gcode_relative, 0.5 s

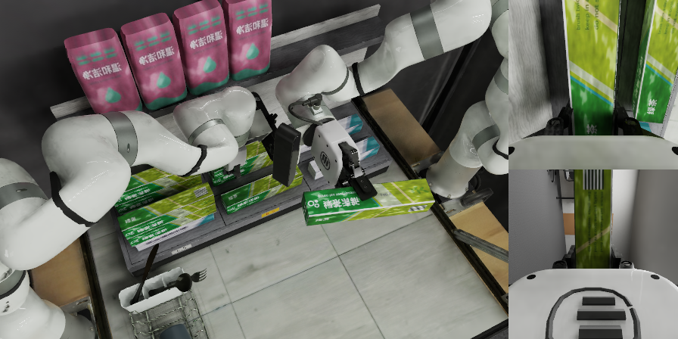R -94 -105 412, -100 -1 0, 0 -1 100, 39. L 218 50 167, 18 7 -98, -98 -4 -18, 35. Camera -322 210 1070, 47 -21 -86, -40 -92 1

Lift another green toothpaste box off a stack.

T1 G91 G1 X2.3 Y-7.8 Z-1.4 A-0.2 B-1.2 C-0.4 S26.1
T2 G91 G1 X-6.7 Y0.1 Z3.0 A0.0 B0.0 C-0.2 S25.7
